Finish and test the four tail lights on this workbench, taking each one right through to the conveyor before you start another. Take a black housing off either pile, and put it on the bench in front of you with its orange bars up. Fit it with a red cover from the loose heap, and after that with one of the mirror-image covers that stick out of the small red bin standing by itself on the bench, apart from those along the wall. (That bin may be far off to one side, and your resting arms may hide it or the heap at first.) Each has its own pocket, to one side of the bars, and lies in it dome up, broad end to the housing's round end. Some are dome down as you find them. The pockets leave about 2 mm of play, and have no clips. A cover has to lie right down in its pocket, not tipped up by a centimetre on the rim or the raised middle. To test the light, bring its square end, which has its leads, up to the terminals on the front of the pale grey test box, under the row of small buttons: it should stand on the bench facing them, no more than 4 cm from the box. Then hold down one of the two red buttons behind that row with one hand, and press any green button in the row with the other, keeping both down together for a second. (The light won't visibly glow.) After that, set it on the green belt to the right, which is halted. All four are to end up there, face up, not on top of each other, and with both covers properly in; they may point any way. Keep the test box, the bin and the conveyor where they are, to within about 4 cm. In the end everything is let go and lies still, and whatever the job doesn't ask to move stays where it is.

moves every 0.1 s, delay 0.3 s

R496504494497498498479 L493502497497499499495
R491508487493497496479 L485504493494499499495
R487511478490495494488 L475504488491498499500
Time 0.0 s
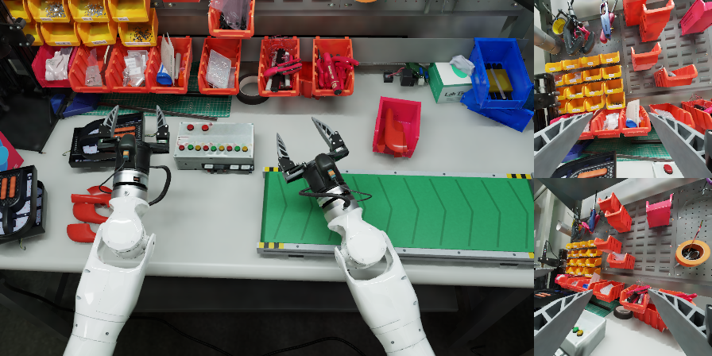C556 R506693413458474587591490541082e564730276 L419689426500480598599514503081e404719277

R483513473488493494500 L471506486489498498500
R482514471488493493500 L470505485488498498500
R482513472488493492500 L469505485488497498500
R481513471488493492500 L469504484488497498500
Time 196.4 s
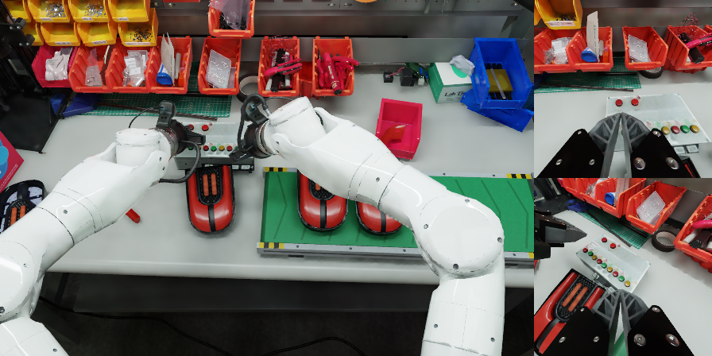C556 R479712415461576552580500560000e559648319 L441714429510564576599500486000e399648304

hold
hold
hold
hold
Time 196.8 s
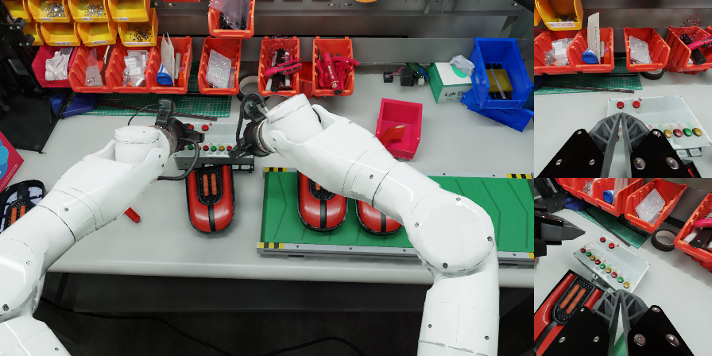C556 R479712416462577551580500559000e556647319 L440714430510564576599501486000e400648305

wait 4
R497506505 L501510511
R493513510 L502520523
R491519512 L501526528
R492519511 L499524526
R495512507 L497516516
R495513508 L497512506
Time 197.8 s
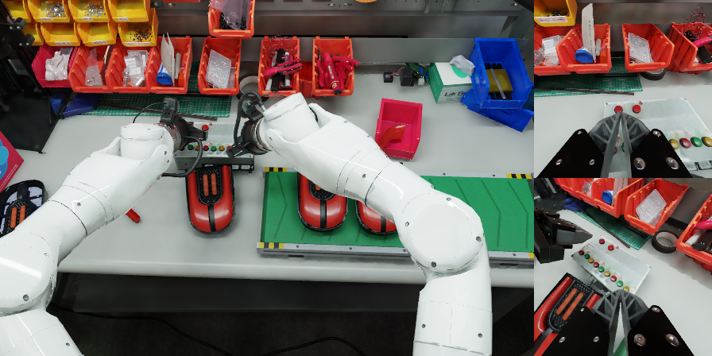C556 R477714418462576552580500559000e553648320 L442718436511564576599500485000e404651308

R494514510 L497510502
R496513507 L499509500
R499511503 L499510500
R500510501 L499513499
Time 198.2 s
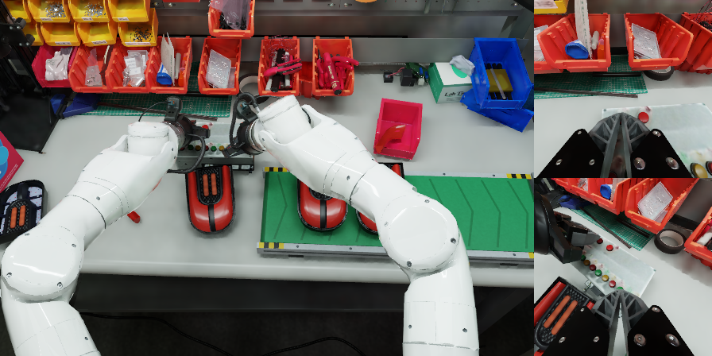C556 R474719422462576552580500559000e548652321 L441724442511564576599501486000e410655313

R500510500 L499515498
R500509500 L499513497
R500509500 L499513496
R500510500 L499513495
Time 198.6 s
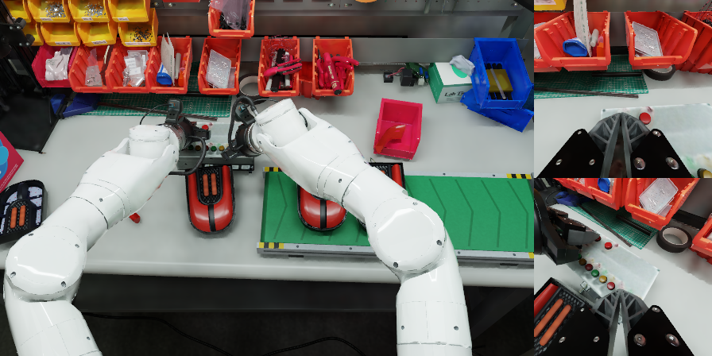C556 R473723423462577552580500559000e545655322 L441726443511563577599500486000e411656313

R501511499e497500500 L499512494e497506499
R501511498e497500500 L499512494
R502510498 L499513494
R502510497 L499513494
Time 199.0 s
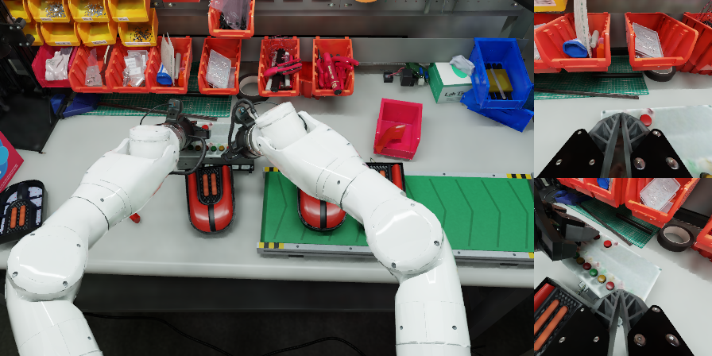C556 R473725424461576552581501559000e544656322 L441726443511562577599501486000e411657313

R502509496 L499512494
R502509496 L499512494
R502509496 L499513494
R502509496 L499513494
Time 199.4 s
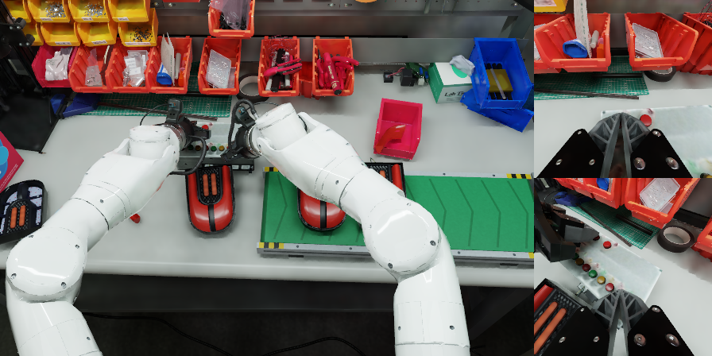C556 R472725424461575553581500559000e544655322 L441726443511562578599500486000e410658313

R502509496 L499512494
R502509496 L499512494
R502509496 L499513494
R502509496 L499513494
R502509496 L499512494
R502509496 L499512494
R502509496 L499513494
R502509496 L499513494
R502509496 L499512494
R502509496 L499512494
R502509496 L499513494
R502509496 L499513494
R502501496498499499540 L499504494497501500540
R502492496498499499540 L499496494497501500540
R502483491496502502540 L499486489498503500540
R501475488495505505520 L498474487501505500521
R502484480491508508507 L492478479501509500508
R502496474488509510500 L492488471500512500500
R502503471487509510500 L488495467500512500500
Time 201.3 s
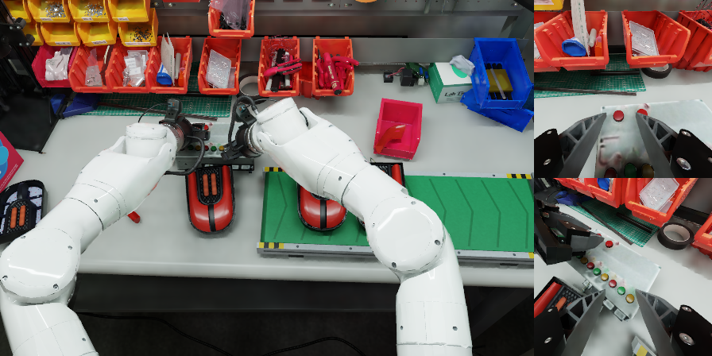C556 R473721421461578550582504558046e545653321 L441723440513564575599500483045e407656311

R503504471487509510500 L490495467500513499500e468500472
R502505471487509510500 L490496467501513499500e471503472
R503505471487510511500 L491495468501513499500
R503505471487510511500 L492495468500513499500
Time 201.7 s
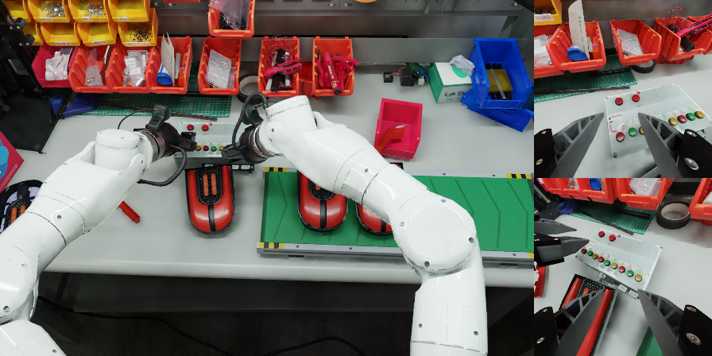C556 R474719411457580542587524544050e554651320 L438718429525564572594501466049e396652302

R504506471486510510500 L490495468500513499500
R503505472487509509500 L489495468501512499500
R503504473488509509500 L490496468501512499500
R502503484493505506500 L491495468501513499500
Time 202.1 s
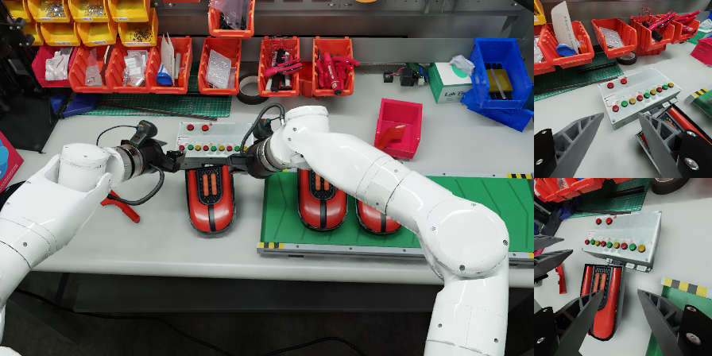C556 R475721400450580533586544524050e563652318 L435717415540564566586500448049e387652291

R502503494e508514499 L490495469501513499500
Re504515501 L490495469501512500500
R498501498 L490496469501512500500
L495496482500507499500e494508489
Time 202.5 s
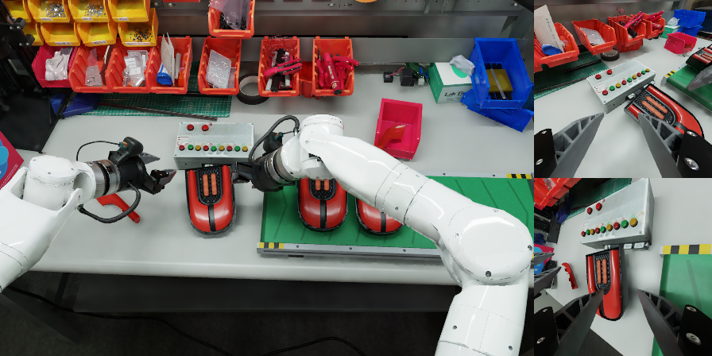C556 R476722392446579528584554510050e570654317 L432716402552563558574500433049e381653283

L494497485500506499500e495508492
L495496482501508499500
Re502511501 L492498483501507499500
Re502513501 L495497490501504500500
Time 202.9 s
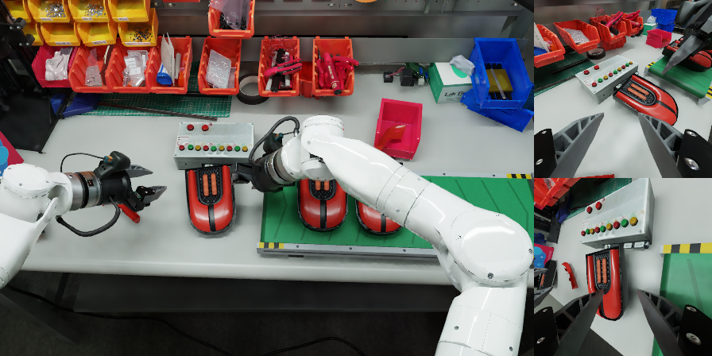C556 R476722392445579528583555510050e571657317 L429714392560563549563500423049e378655277

L496498491500503500500
L497498490500504499500
L496499492501503500500
L496499494501502500500
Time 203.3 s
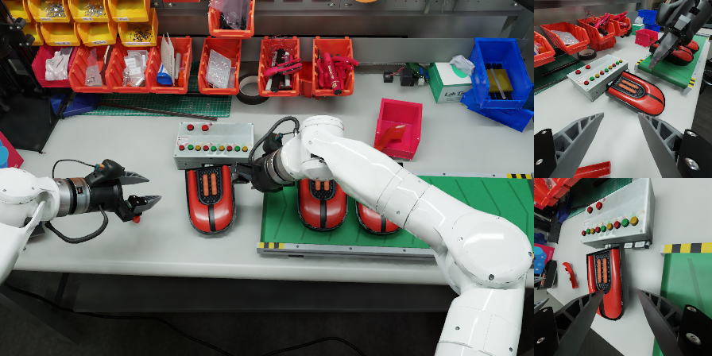C556 R476722392445579527583555510050e571659317 L428714386565562544556500417049e377656274

L498498492500503499500
Re501511500 L498499492500503500500
Re501512500 L496499494501503500500
L498498496
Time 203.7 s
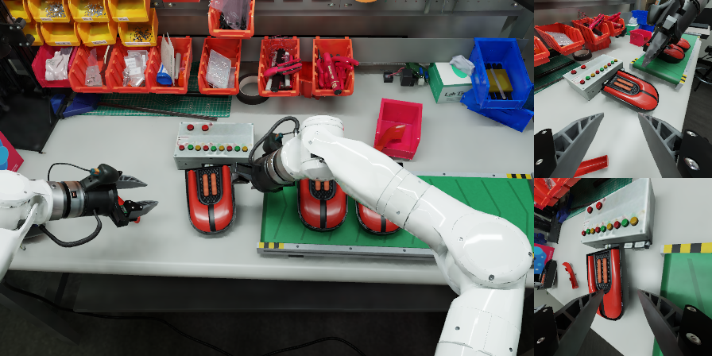C556 R476722392445579528583555510050e571660317 L427713382567562541552500415049e376657273

L498499499
hold
hold
hold
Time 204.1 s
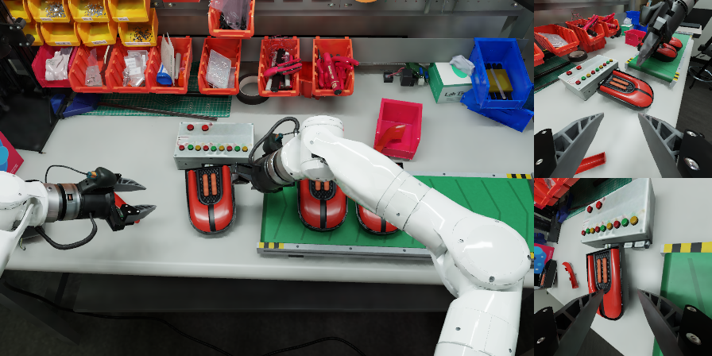C556 R476722392445579527583555510050e571662317 L426713380569562539549500413049e376657272

hold
hold
hold
hold
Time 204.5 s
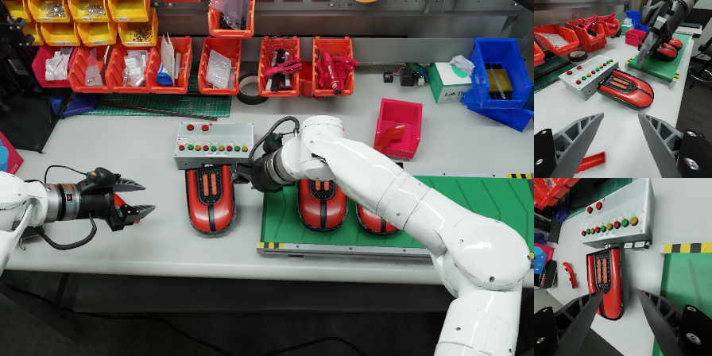C556 R476722392445579528583555510050e571662317 L426713380568562539549500413049e376657272

R494507503
R488513505
R487513503
R490512503
R492511504
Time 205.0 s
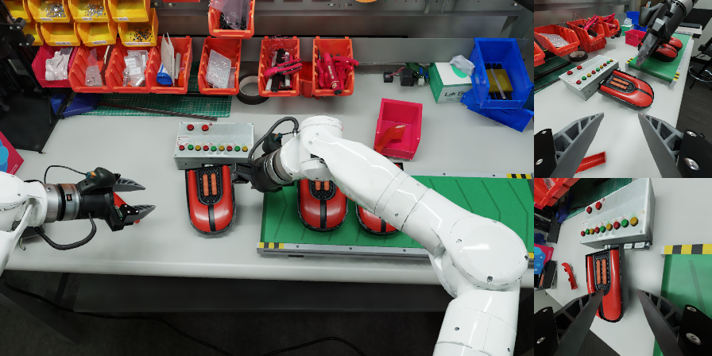C556 R475723393445579528583555510050e570663317 L426713380568561539549500413049e376657272

R493510504e492511503
R495508503e493511502
R494506502
R494506502
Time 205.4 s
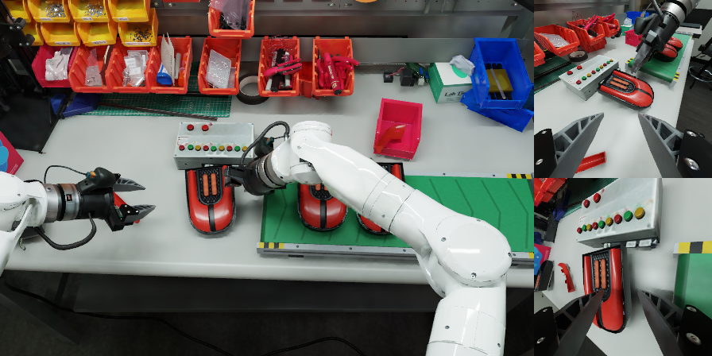C556 R471728394445579528583554510050e566666319 L426713380568561539549500413049e376657272

R494506502
R495506503
R497505502
R498503501
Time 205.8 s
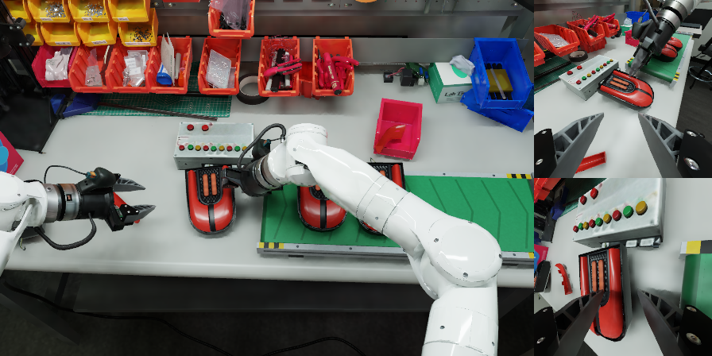C556 R469730395445579528583555510050e564668320 L426713380568561539549500413049e376657272

hold
hold
hold
hold
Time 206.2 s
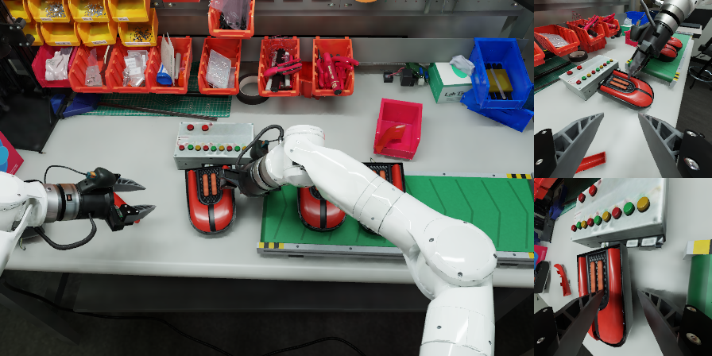C556 R468732395445579528583555510050e563669320 L426713380568561539549500413049e376657272

R500500500500500500463
R500500500500500500463
R500500500500500500476
R501501500500500499489
R501501500500500500490
R501501500500500500490
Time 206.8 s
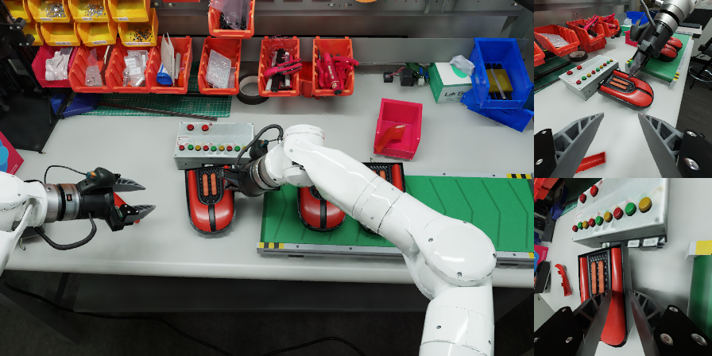C556 R468731395445579528583555510025e563669320 L426713380568561539549500413049e376657272

hold
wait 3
R501492498 L491501499499498501527
R501484497 L483502499498496501527
R500470497 L472502499498493502516
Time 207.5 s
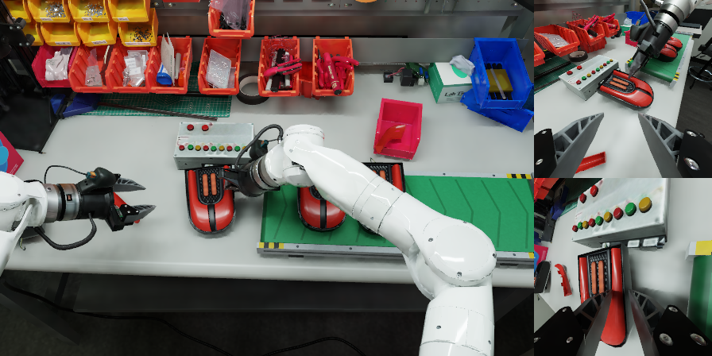C556 R468731395445579528583555510024e563669320 L426713380568561539549500413049e376657272

R497460497 L464502500497491503500
R498454499 L462502500497490502500
R501455499e503492499 L463502500498491502500
R508458500e506496498 L462503499497491502500
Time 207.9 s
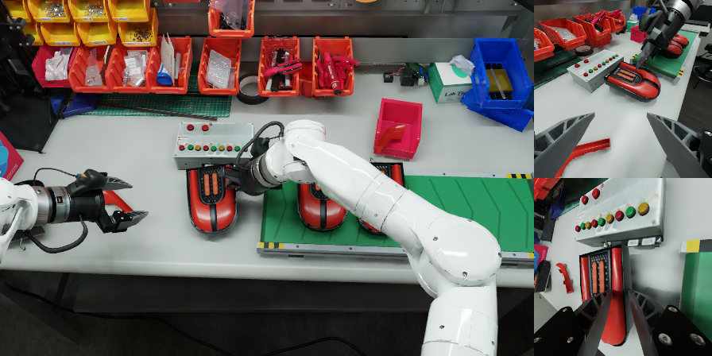C556 R469726394446580527584554509023e564667320 L418714379564564542555499416075e375657269

R510460498 L462502500497490502500
R520469498502499500490 L462502500497490503500
R527473499503498500490 L462502500497491503500
R532480498503498500490e521502491 L463501500498491502500
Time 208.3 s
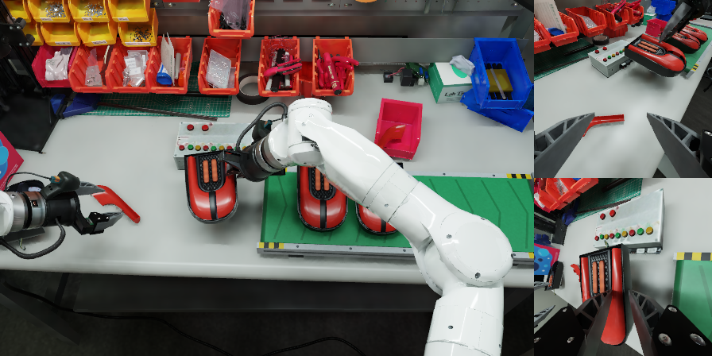C556 R472712393446580527584554509023e566663319 L404715379557568547565498424075e374659266

R534484498502499499490e521505490 L462502499498490502500
R532488496502498500490 L461503499497490502500
R532489496502498500490 L462502499497491502500
R534490497502498499490 L462503499497491503500
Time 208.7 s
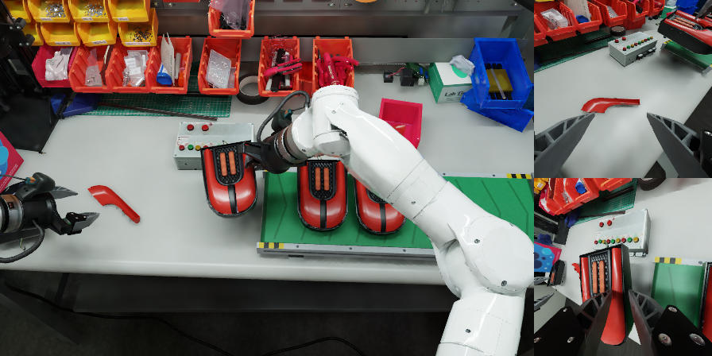C556 R484705392447580528585552512023e573661316 L389716378548571551574498433075e374659264

R534490497 L463502499497491503500
R534489497 L463502500497491502500
R534490497502499500490 L463502500497491502500
R534490498 L462504498497490503500e501503506
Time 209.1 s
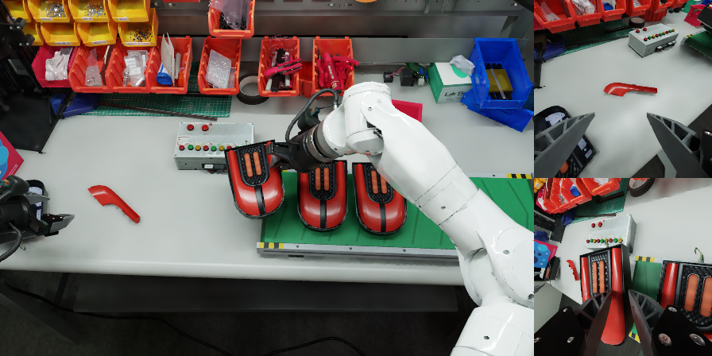C556 R497703390448581527586549515023e582662311 L374717377539575553582498443075e374659264

R533491498502500500490 L462504498496490503500e501504507
R534491498 L464502499497491501500
R534491497501500500490 L464503500497491502500
R537492497 L464503499497491503500
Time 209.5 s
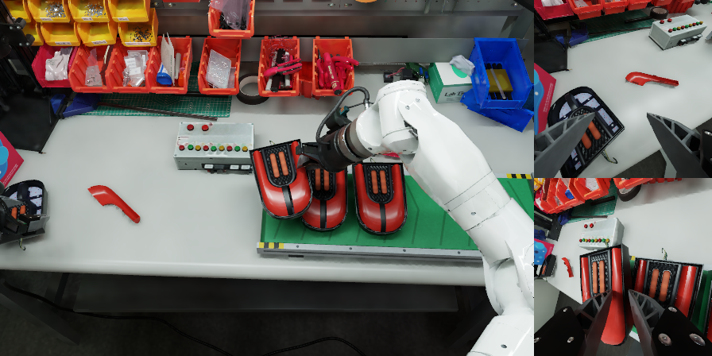C556 R512702389449582528586548517023e589661306 L359718377529579555589499454075e374659266

R542494497500501498490e498422471 L465503498497491502500
R549493498500502497490e490430473 L479503498498495501500
R555492499500503497490e488441475 L492502499
R556491499501504498490e489456479
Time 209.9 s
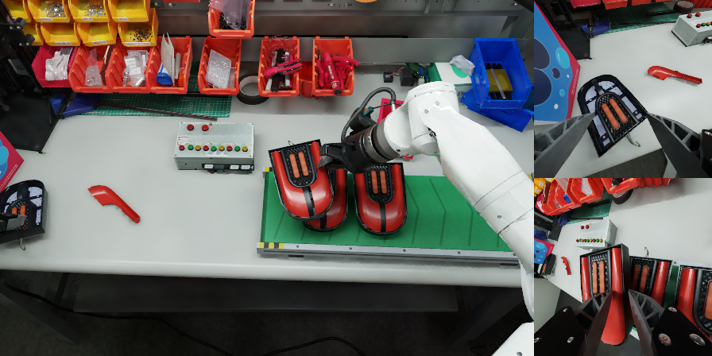C556 R522702388448581527585549518023e593648299 L346719376520581555594500465075e375658270

R552492499501505498490
R541493499500504499490
R535493499e492484493
R536493499500503500490
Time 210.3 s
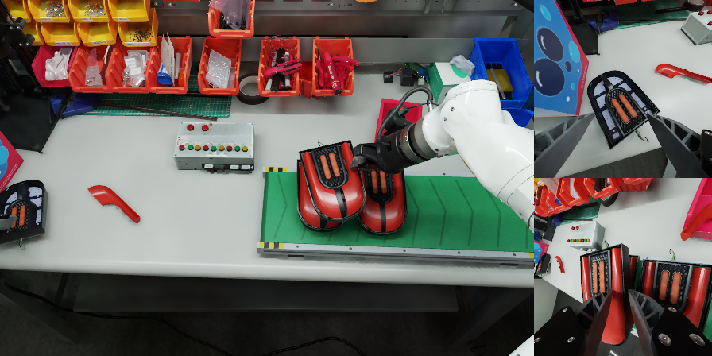C556 R540701386450582528586548515023e590629291 L342719376518582555595500468075e376658272

R537494499500504500490
R537495499501504501490
R535495499501504501490
R535495499500505502490e501499498
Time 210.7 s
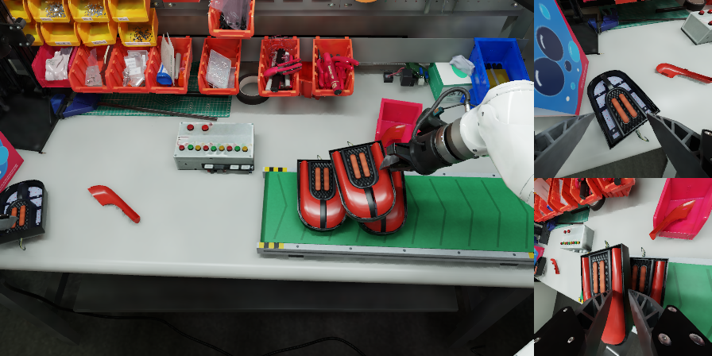C556 R554700385451582528587548511023e588625289 L342719376518582554595500468075e376658272

R535495499500505502490
R536497499501505502490
R535499498501505503490
R535500498500505503490e504507502
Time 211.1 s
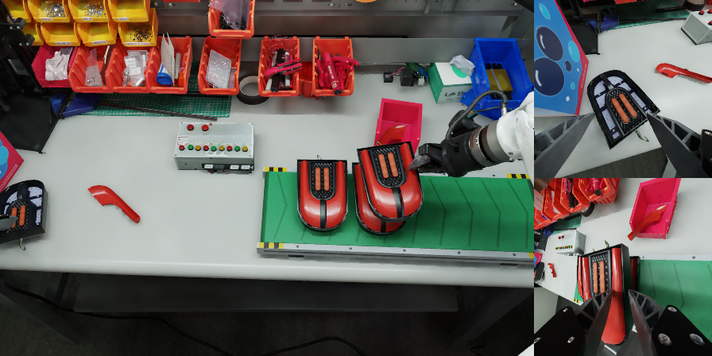C556 R569700384451582531587549506023e589625288 L342719376518582554595500468075e376658272

R535501499500505503490e502507505
R535506499501505502490
R533510499501505502490
R519506500500504502490
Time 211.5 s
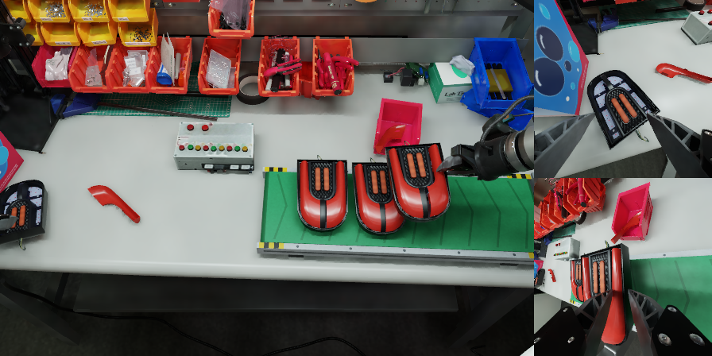C556 R583701383450580533585552500023e591628288 L342719376518582554595500468075e376658272

R511510501e495503509
R507513502e494503510
R511519499
R505510501
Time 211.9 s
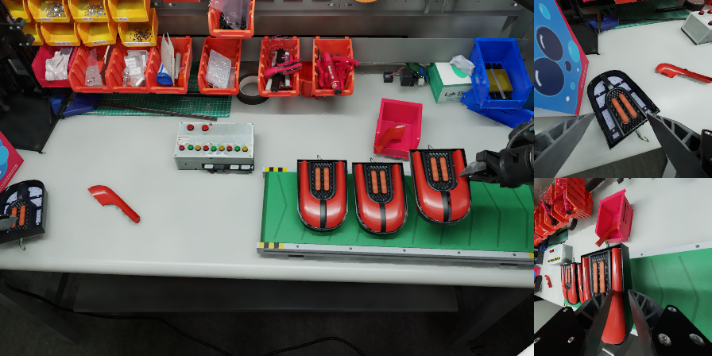C556 R594705382451579536584554496023e593632289 L342719376518582554595500468075e376658272

R501506502
R499505502e495499505
R499506502e494499506
R500507500
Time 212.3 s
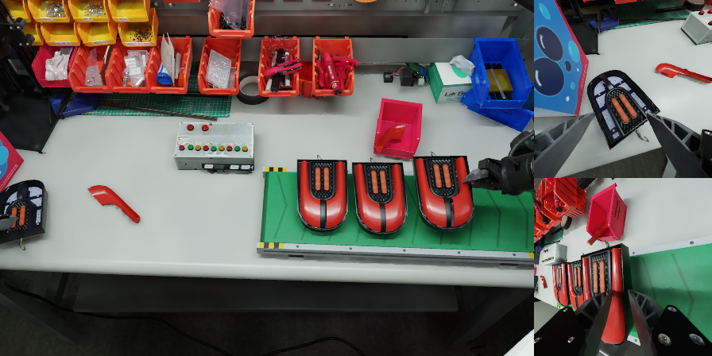C556 R597711382451580536584554495023e592634293 L342719376518582554595500468075e376658272

R499506501
R498504503
R498504503
R498501503e494498505
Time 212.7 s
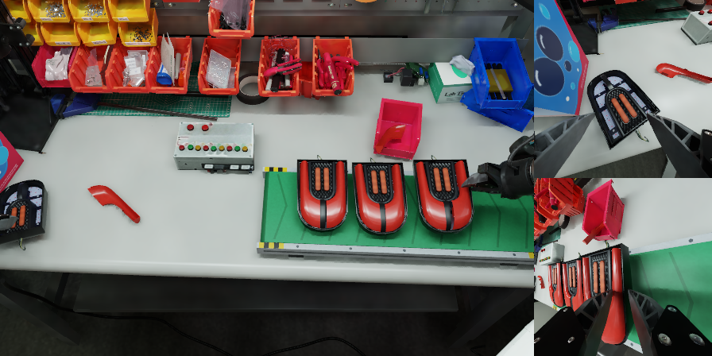C556 R598715382451580536584554495023e591635294 L342719376518582554595500468075e376658272

R498498503e494497505
hold
R498498502
R497496503
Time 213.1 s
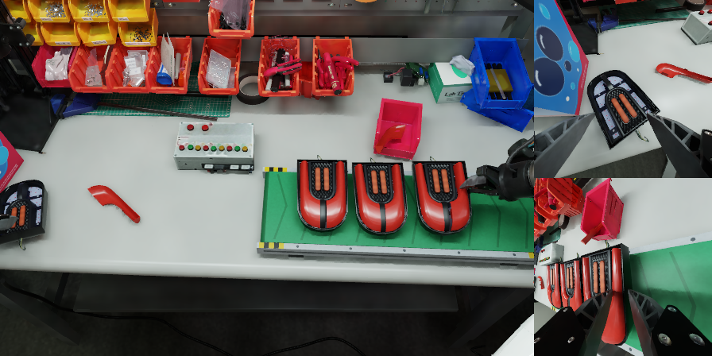C556 R598717382451579536584554495023e591636295 L342719376518582554595500468075e376658272

R497496503
R498496502
R498497502
R499498501
hold
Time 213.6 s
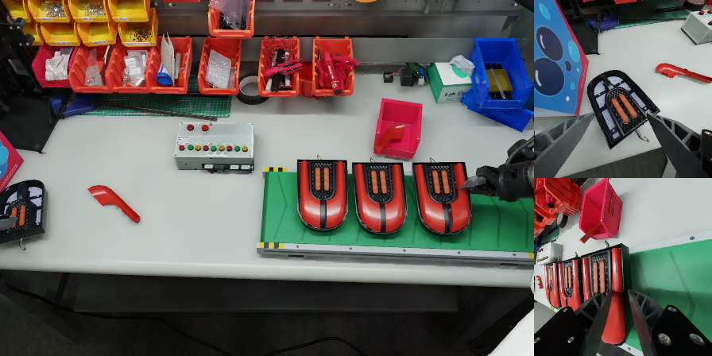C556 R598717382451579536584554495023e590635296 L342719376518582554595500468075e376658272

hold
hold
hold
R500504499502501501490
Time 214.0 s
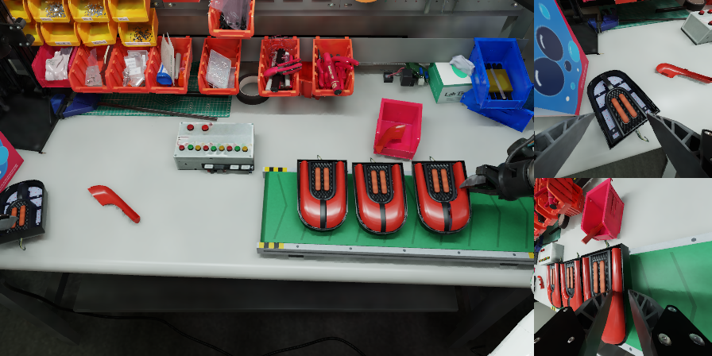C556 R598716382451579536584554495023e590635296 L342719376518582554595500468075e376658272

R500507498503501501490
R500509496
R500506497
R501506499
R501508499
R501510499
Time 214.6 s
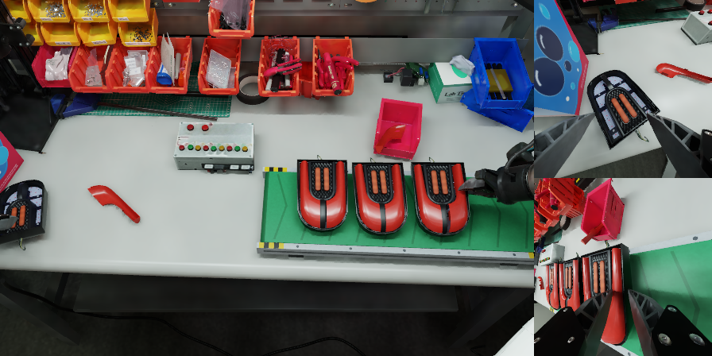C556 R597718382450578539583555496023e591635294 L342719376518582554595500468075e376658272

R501509498e496501505
R501507497e496500505
R501506496
R501506496
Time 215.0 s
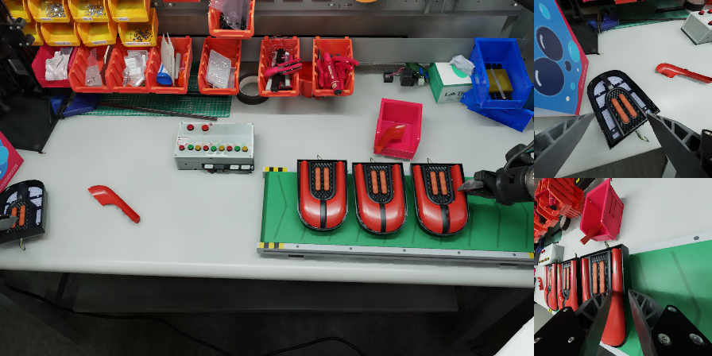C556 R597720383450577540583556497023e591635295 L342719376518582554595500468075e376658272

R501506496
R501506496
R501505497
R501505497
R501505497
R501505497499501500529 L501500500500495500500
R501505497499501500529 L503500499499491500500
R504496494499500500519 L507497499499488500500
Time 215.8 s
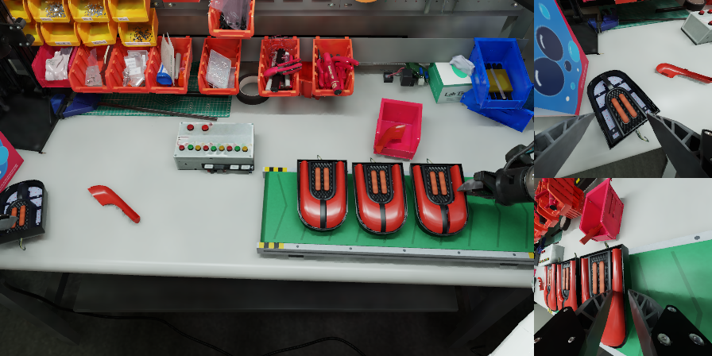C556 R597720383450577540583556497022e590635296 L342719376518582554595500468075e376658272

R508485494 L508496500498485500500
R508474493502500499500 L509496500498484500500
R504469492504499499500 L509496500499484500500
R487473493506497499500 L508496499498484500500
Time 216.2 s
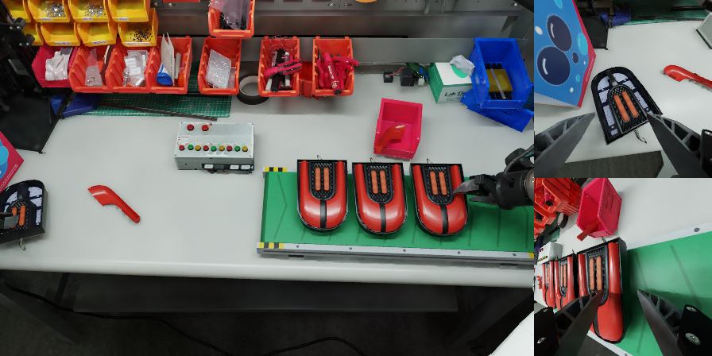C556 R598720380450578538583556496049e590634295 L342720375509584554599500483075e374659266

R473480495507495498500 L507498497497484500500
R464486497507494498500 L505498497497485501500
R463489498507495498500 L502497496497484502500
R462492498507495499500 L501497497498491502500
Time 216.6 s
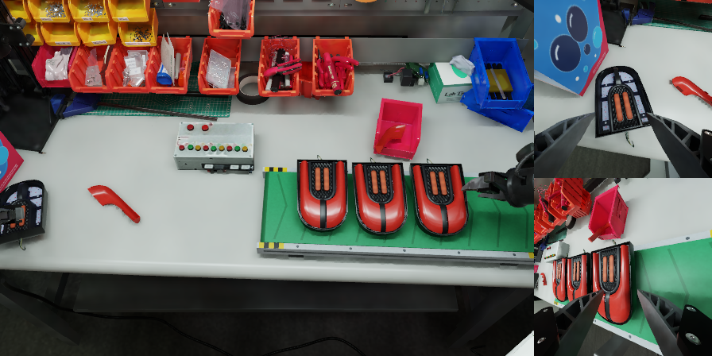C556 R597712377451577541584554501049e590627289 L345719375497585553600498508075e373659262

R462492498507495499500 L502499499
R463494498507495498500 L501500499
R461494498507494498500
R461495498507494498500 Le501492500
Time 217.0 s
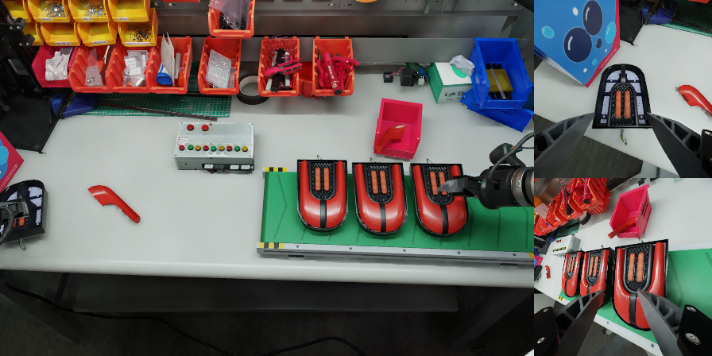C556 R583709376450574544585551512049e587619283 L346719374488586549597500525075e374654262

R462495498507494498500 Le502490500
R462496498507494498500
R461496499507495498500
R461497498506495498500e499495490
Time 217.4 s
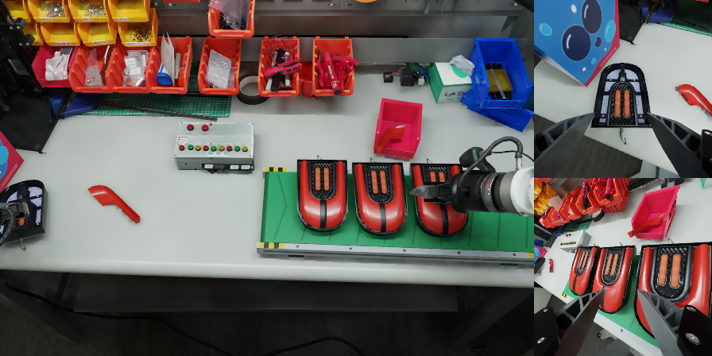C556 R569708375449572547586546524049e584613278 L346719374488587549597500525075e374653262

R461497498506494498500e501497491
R461497499507494499500 Le503486501
R462499498507494498500 Le504484502
R462500497507495498500 L496499499
